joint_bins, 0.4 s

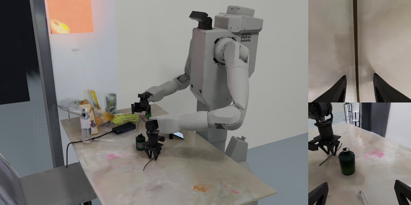R joints 5 -37 20 105 -26 -3 35, 501 -102 162, 49 85 -17, 87 -50 0, 87. L joints 30 44 -55 -89 -44 -16 77, 525 234 12, -1 1 -100, -60 80 1, 35. Camera 1059 1694 926, -33 -88 -34, -94 35 0

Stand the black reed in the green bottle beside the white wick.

128 128 128 128 128 128 128 250 127 127 127 130 126 129 125 101
